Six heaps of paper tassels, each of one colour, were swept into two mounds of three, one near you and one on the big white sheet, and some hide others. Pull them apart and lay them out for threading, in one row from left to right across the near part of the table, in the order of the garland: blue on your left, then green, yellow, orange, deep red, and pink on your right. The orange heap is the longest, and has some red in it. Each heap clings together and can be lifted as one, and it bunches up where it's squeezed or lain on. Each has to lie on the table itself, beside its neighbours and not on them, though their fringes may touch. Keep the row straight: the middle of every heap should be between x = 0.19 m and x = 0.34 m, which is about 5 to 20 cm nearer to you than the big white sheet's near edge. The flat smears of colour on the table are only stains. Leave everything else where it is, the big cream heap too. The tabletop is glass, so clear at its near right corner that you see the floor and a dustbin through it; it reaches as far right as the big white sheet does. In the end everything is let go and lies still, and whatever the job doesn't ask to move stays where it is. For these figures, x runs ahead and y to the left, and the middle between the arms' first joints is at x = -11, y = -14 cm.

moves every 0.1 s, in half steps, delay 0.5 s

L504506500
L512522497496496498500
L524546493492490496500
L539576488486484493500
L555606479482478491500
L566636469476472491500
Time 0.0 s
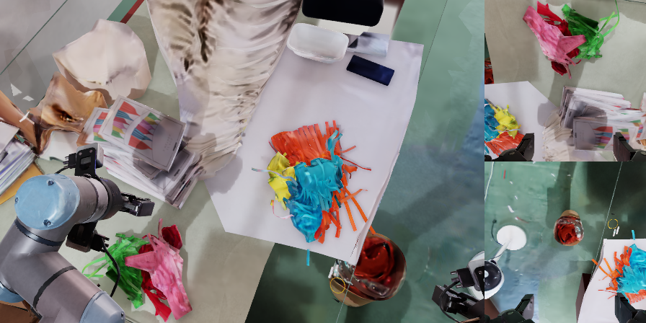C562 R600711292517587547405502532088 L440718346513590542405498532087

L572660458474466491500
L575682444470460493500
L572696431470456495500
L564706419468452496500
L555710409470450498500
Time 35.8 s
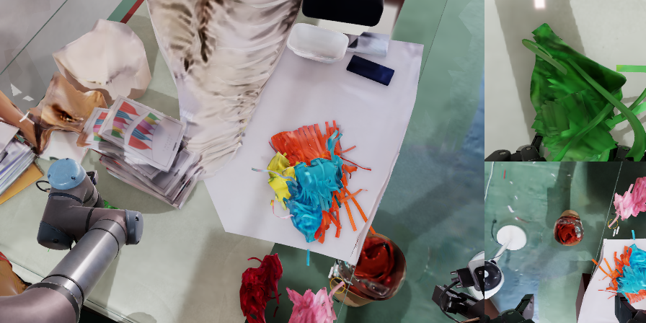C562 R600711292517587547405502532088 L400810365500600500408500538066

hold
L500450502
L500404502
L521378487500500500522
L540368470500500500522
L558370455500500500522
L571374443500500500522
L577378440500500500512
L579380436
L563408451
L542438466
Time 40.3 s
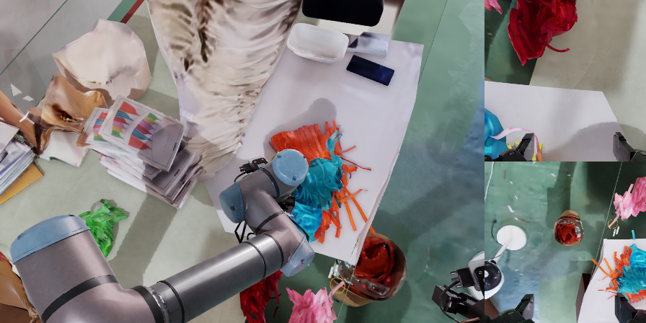C562 R600711292517587547405502532088 L516791365481598512403480511087

L543512474
L521506487
L510504495
L504502498
hold
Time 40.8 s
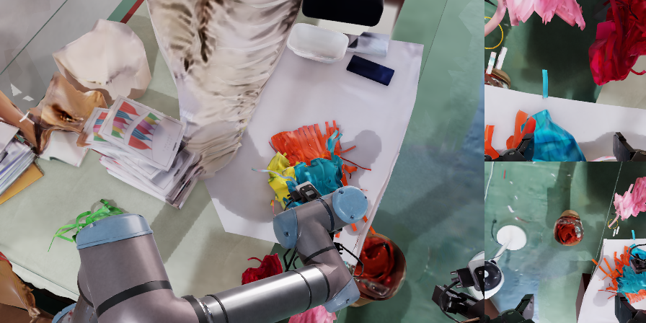C562 R600711292517587547405502532088 L541797353480596518402479505087

hold
hold
hold
hold
L498510496
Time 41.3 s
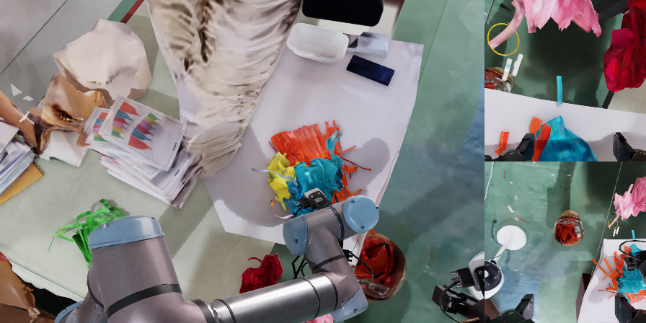C562 R600711292517587547405502532088 L544798352480596519402479504087

L497520490
L495530488
L493538486
L492542492
L492544496
L492546500
L490546503
L490546507
L489544511
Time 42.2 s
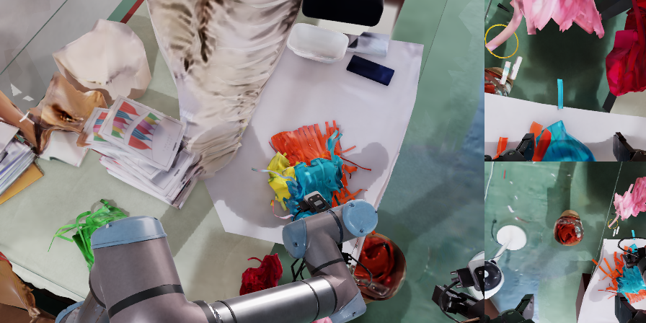C562 R600711292517587547405502532088 L544802350480596519402479504087

L491538522
L493532528
L496520536
L498510540
L502502544
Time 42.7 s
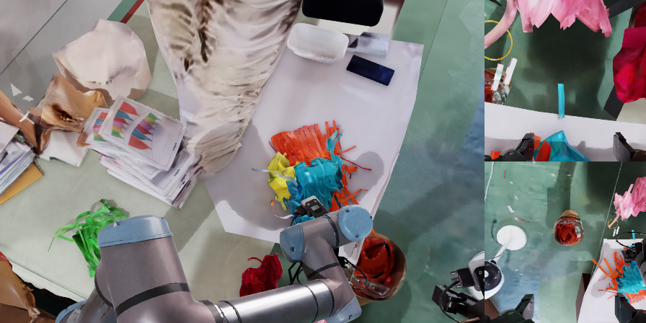C562 R600711292517587547405502532088 L543808351480596519402479504087

L502498546
L502496546
L502494546
L502494546
L502494546
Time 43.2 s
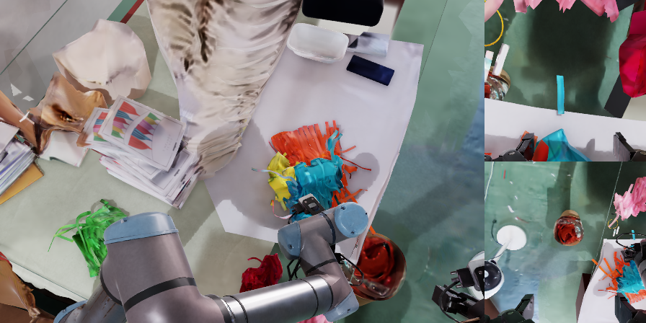C562 R600711292517587547405502532088 L542812355480596519402479504087

L502494546
L502494548
L502492536498498500489
L501492524498498500489
L501494514498498500460
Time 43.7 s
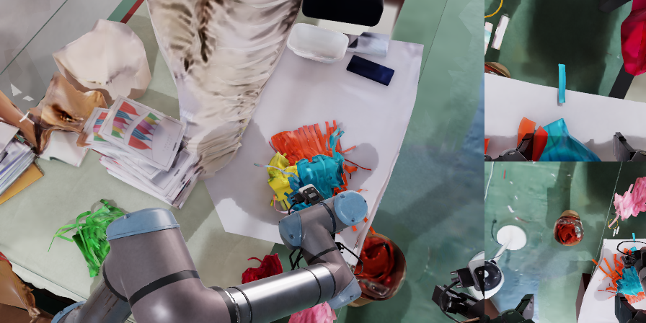C562 R600711292517587547405502532088 L543811362480596519402479504087

L500496506500500500460
L500498502500500500460
L498498502500500500460
L498498502500500500460
L498498500500500500460
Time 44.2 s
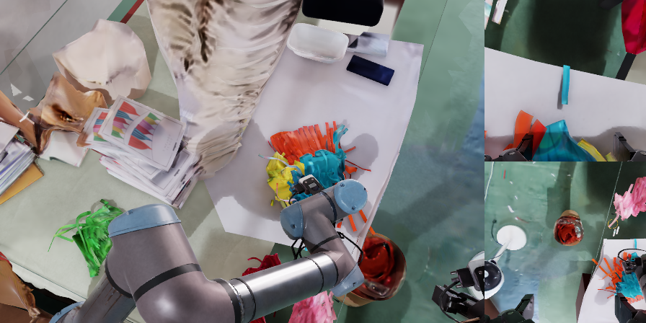C562 R600711292517587547405502532088 L543810367480596519402479504081

L498498500500500500460
L500498500500500500461
L500500500500500500469
L500500500500500500482
L500500500500500500493
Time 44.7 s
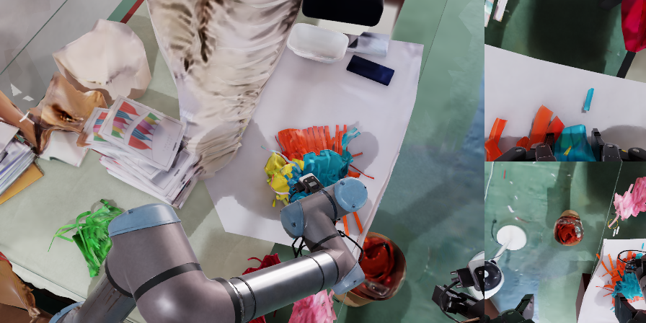C562 R600711292517587547405502532088 L543810368480596518402479504039

hold
hold
hold
hold
hold
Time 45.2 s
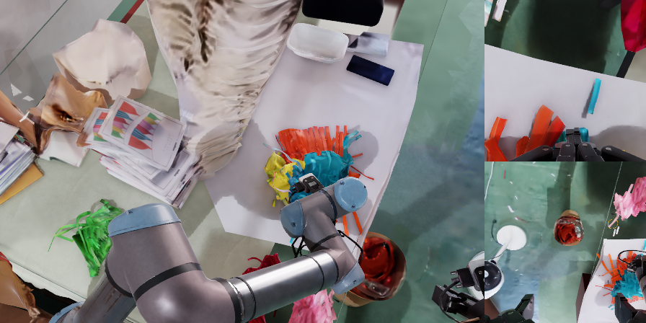C562 R600711292517587547405502532088 L543810368480596518402479504000

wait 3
L496460496
L490422492
L473392475
L460374460
L445370443
L433372433
L426374426
L424376424
L422376424
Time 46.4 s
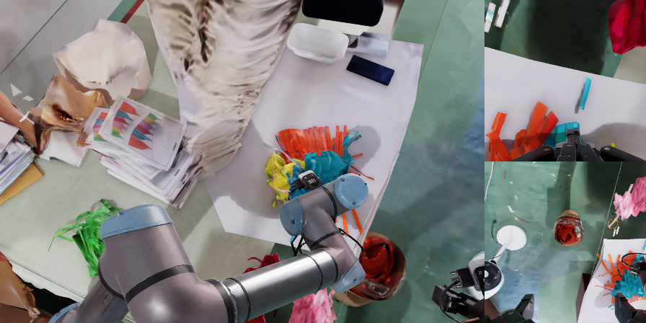C562 R600711292517587547405502532088 L541801366480596518402479504000

L422376424
L439406441
L458438460
L477466477
L489484487
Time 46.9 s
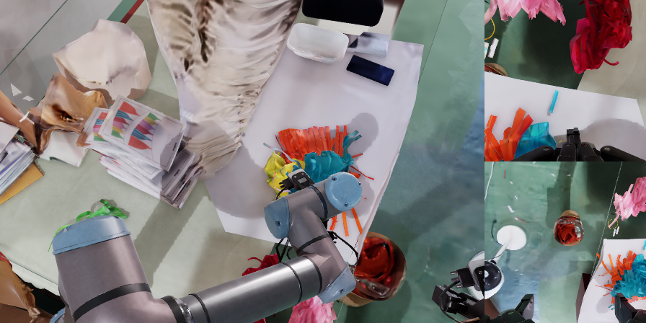C562 R600711292517587547405502532088 L531781356480596519402479504000

L496492494
L498496496
hold
hold
hold
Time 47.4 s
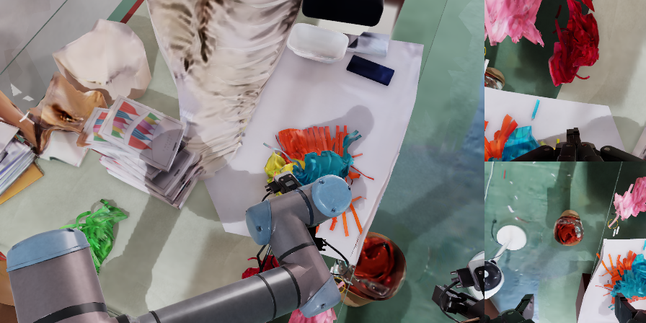C562 R600711292517587547405502532088 L524770349480596519402479504000

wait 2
L510502508
L534500532498504496500
L569502570498508492500
L606504615497514488500
L638512661497518486500
L658524704497524482500
L626522670499520486500
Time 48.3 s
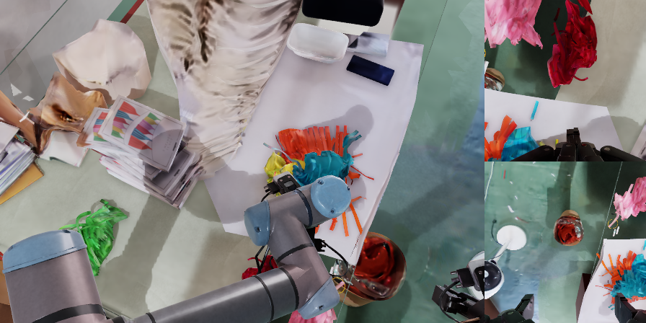C562 R600711292517587547405502532088 L524769349480596518402479504000

L624534694501522484500
L615548714503522484500
L610562740505526482500
L582554694505520486500
L568562694505520486500
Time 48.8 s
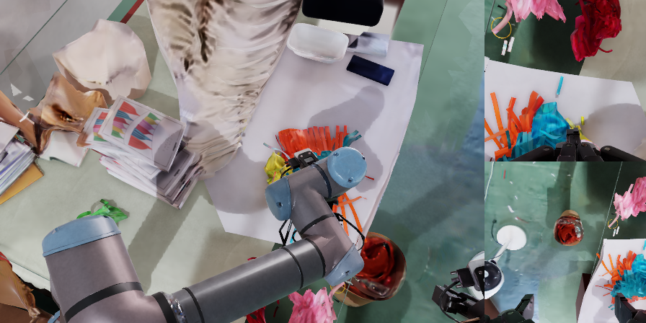C562 R600711292517587547405502532088 L544771372489598518402487514000

L551564681507520486500
L540562668507518488500
L527552638506514490500
L515538595504510494500
L507524556502506496500
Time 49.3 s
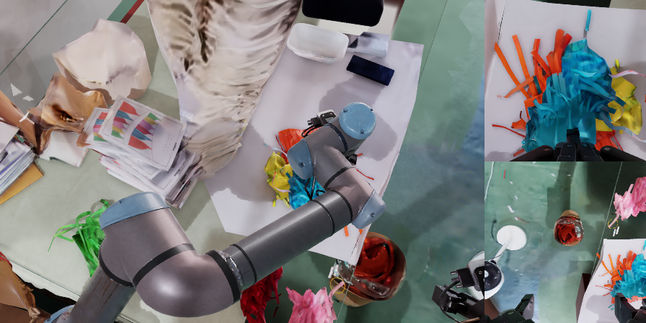C562 R600711292517587547405502532088 L558778400498598520403494524000

L502514530
L501508516
L500506508
L500504506
L500504504
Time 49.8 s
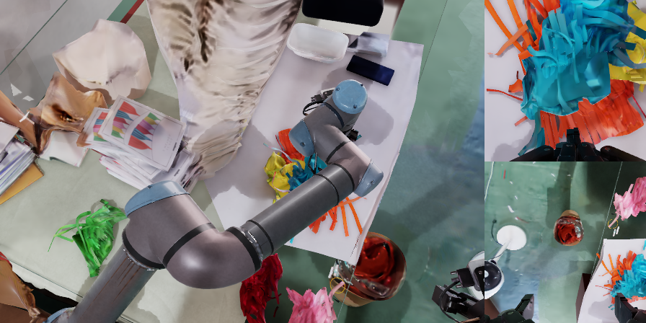C562 R600711292517587547405502532088 L563785420505597523405498531000

hold
hold
hold
hold
hold
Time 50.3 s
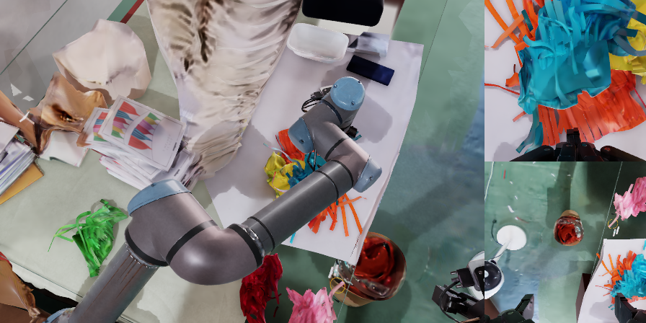C562 R600711292517587547405502532088 L563786422506597523405498532000

L506508502500500500539
L512518505500500500539
L518528507500500500539
L522534509500500500539
L522538509500500500529
L522540509500500500514
L518544507
